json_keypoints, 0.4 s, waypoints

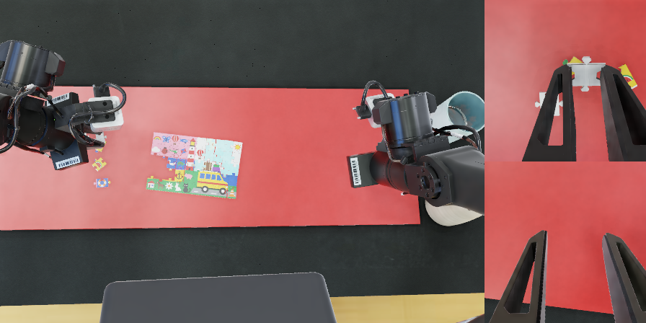R 293 -275 82, 26 3 -97, 15 -99 1, 34. L 348 155 66, 9 -41 -91, -99 -16 -2, 18. Camera 150 -3 852, 19 -9 -98, -4 -100 8
{"right": {"points": [262.5, -279.0, 198.1, 289.0, -248.4, 82.0, 297.3, -301.5, 82.3]}, "left": {"points": [337.6, 204.1, 175.4, 329.4, 151.8, 66.0, 367.0, 158.0, 66.9]}}

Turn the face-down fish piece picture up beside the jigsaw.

{"right": {"points": [262.9, -279.6, 198.1, 289.0, -248.0, 82.0, 297.6, -302.3, 82.2]}, "left": {"points": [357.1, 203.4, 175.2, 339.0, 139.6, 73.6, 374.8, 138.5, 74.2]}}
